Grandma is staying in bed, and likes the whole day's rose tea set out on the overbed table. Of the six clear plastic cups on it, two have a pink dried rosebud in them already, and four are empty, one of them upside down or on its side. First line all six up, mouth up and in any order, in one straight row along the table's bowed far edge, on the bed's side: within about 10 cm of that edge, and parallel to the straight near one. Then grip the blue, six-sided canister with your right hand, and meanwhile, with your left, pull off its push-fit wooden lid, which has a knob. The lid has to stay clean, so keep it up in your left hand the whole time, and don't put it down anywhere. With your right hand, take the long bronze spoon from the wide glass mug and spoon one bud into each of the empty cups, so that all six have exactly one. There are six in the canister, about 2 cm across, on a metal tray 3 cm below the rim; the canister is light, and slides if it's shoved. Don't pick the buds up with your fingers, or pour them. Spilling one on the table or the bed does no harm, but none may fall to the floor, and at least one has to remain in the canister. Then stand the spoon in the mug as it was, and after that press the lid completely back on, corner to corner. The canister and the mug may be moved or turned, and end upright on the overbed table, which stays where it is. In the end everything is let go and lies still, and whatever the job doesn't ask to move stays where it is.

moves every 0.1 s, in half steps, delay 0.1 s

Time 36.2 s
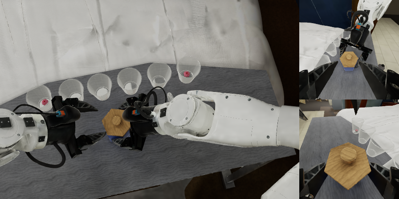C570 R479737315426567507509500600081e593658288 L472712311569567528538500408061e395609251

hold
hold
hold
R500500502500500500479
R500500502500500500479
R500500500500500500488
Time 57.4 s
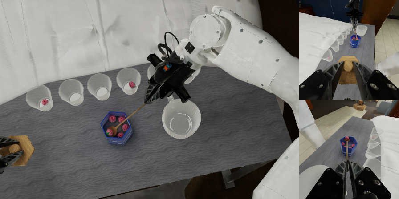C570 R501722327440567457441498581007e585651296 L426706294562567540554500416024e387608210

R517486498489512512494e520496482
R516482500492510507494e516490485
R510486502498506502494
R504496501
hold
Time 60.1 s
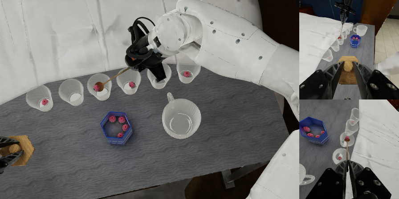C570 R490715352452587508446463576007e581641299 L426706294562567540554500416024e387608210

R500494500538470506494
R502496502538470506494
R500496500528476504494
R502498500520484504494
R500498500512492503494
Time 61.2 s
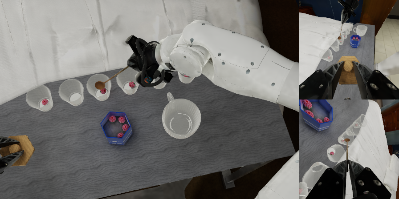C570 R490714351444581519434443549007e587642294 L426706294562567540554500416024e387608210

R525470509468522507494
R528462510459530509494
R529464506460522504494
R528470496464510498494
R517478477470486489494
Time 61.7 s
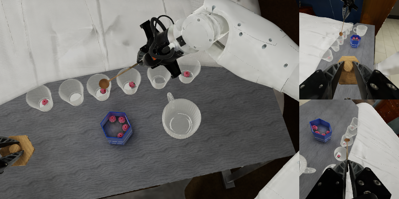C570 R498708351444583500447464576007e585640295 L426706294562567540554500416024e387608210

R510486463478468481494
R501492457482460480494
R500494455482458480494
R499498469487468485494
R496498481492480490494
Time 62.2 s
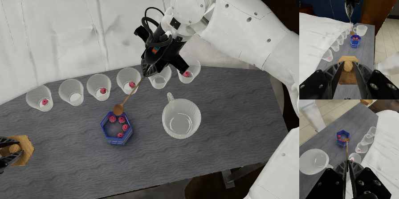C570 R500706340464588470420487559007e576637301 L426706294562567540554500416024e387608210

R498500489495490495494
hold
hold
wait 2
R490508500
R482516498
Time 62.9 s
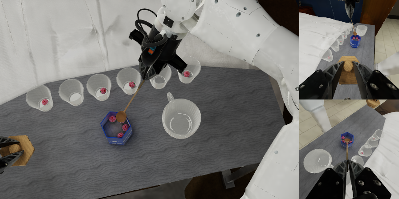C570 R499706339467588467418490556007e572637303 L426706294562567540554500416024e387608210

R472526496503492505494
R470532498506482510494
R472532496509468514494e479502512
R478528497510460519494e479502510
R484526499511460517494
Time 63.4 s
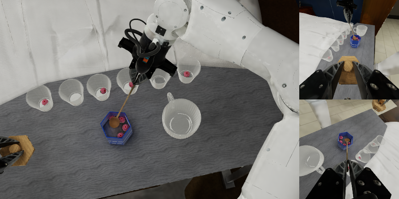C570 R493713338465587464409478536007e569639305 L426706294562567540554500416024e387608210

R484526499510462519494
R491522496503478513494
R501518494495494505494
R504510493
R506508489496500499494
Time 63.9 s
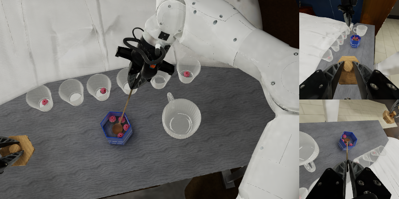C570 R491718337463584460407468519007e567642307 L426706294562567540554500416024e387608210

R509506488
R511506486496500499494
R509504488
R508504492
R510504494495506497494
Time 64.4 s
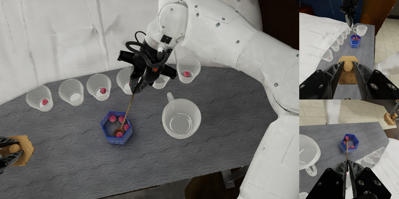C570 R492718334463583458407469520007e568643306 L426706294562567540554500416024e387608210

R511504496491514494494
R515504499487518493494
R519506498483520492494
R518506500484524490494
R518506500484524490494e498488500
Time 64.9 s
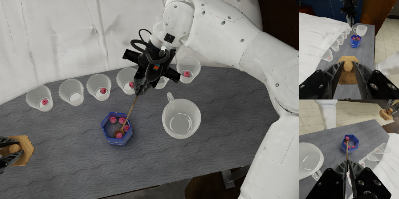C570 R496719333461580454410479538007e569643306 L426706294562567540554500416024e387608210

R518506500483522492494e498486500
R518504502484522490494
R519504498483522492494
R517504496485522495494
R522506493484524499494
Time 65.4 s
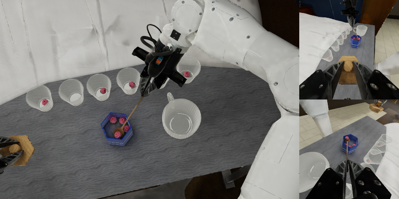C570 R500720333457575450419492558007e571642305 L426706294562567540554500416024e387608210

R523506491485524505494
R523508489484524507494
R523508487482526506494e531500482
R522502484484528507494e536496475
R525494487489528506494
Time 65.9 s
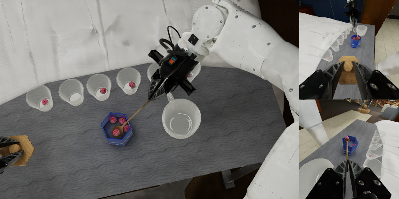C570 R505722329442565451435498576007e579644300 L426706294562567540554500416024e387608210

R519482488492526507494
R517478487494524507494
R510484494497514505494
R504494499
hold
